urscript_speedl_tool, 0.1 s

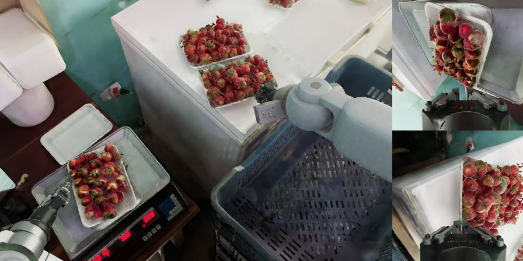R 168 744 505, -19 77 61, -25 -64 73, 3. L -330 780 267, 6 57 82, -74 57 -35, 14. Camera 979, 0 88 47, 100 0 0

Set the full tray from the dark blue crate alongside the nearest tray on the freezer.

speedl(in_tool([0.000, 0.000, 0.000, 0.00, 0.00, 0.00]), a=5) # right
rq_move(255) # right
speedl(in_tool([0.000, 0.000, 0.000, 0.00, 0.00, 0.00]), a=5) # left
rq_move(222) # left
